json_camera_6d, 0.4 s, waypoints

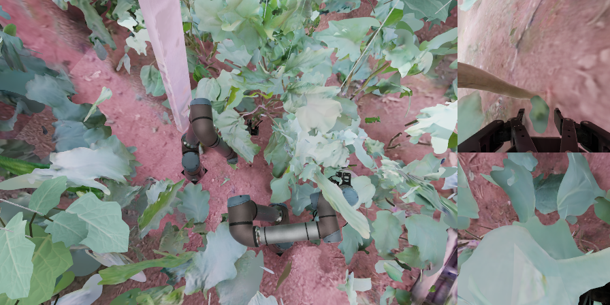R 604 184 1356, 33 -3 94, -77 -59 25, 88. L 161 -195 1922, 24 -28 93, -12 94 31, 52. Camera 1758, 0 -38 -92
{"right": {"position": [0.604, 0.184, 1.356], "rotation": [-0.550, 0.808, 0.213, -0.768, -0.589, 0.251], "gripper": 0.088}, "left": {"position": [0.161, -0.195, 1.922], "rotation": [0.963, 0.185, -0.198, -0.117, 0.943, 0.313], "gripper": 0.052}}

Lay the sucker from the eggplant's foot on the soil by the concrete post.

{"right": {"position": [0.604, 0.184, 1.356], "rotation": [-0.549, 0.808, 0.213, -0.768, -0.589, 0.251], "gripper": 0.088}, "left": {"position": [0.167, -0.200, 1.942], "rotation": [0.962, 0.184, -0.199, -0.116, 0.943, 0.313], "gripper": 0.052}}
